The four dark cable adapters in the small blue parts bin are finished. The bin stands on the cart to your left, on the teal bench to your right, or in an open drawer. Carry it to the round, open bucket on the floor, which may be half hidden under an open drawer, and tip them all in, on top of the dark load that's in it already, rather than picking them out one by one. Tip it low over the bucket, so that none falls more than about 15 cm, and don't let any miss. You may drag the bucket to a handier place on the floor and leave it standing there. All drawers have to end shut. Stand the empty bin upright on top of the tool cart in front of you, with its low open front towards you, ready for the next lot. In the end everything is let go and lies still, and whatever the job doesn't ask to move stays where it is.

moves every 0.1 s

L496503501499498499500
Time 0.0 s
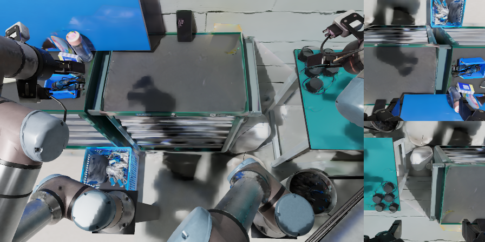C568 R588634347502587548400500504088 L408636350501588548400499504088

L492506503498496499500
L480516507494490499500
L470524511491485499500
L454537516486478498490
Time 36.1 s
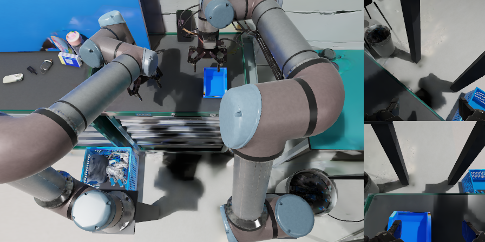C568 R513699387499592460400500504088 L457702365527589463420500440088

R500498499
hold
hold
hold
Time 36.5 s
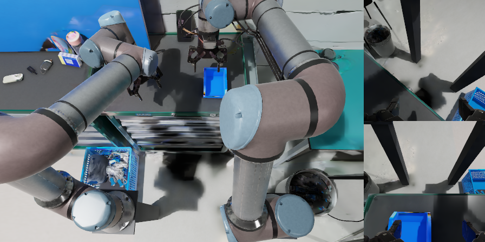C568 R513699387499592461400500504088 L457702365527589463420500440088

hold
hold
hold
hold
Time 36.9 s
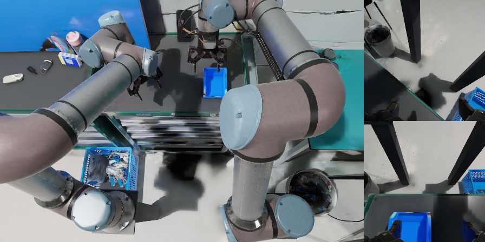C568 R513699387499592461400500504088 L457702365527589463420500440088

hold
hold
hold
hold
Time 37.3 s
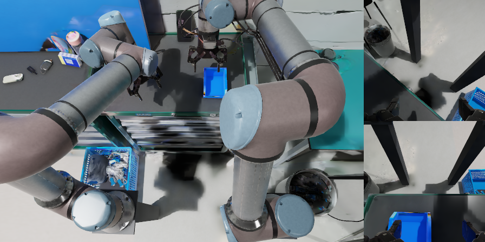C568 R513699387499592461400500504088 L457702365527589463420500440088

hold
hold
hold
hold
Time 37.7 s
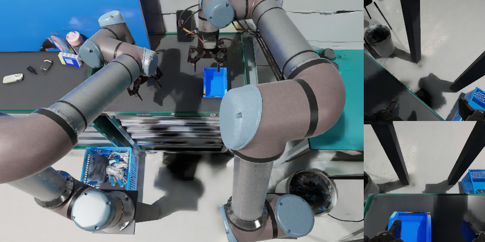C568 R513698387499592461400500504088 L457702365527589463420500440088

done
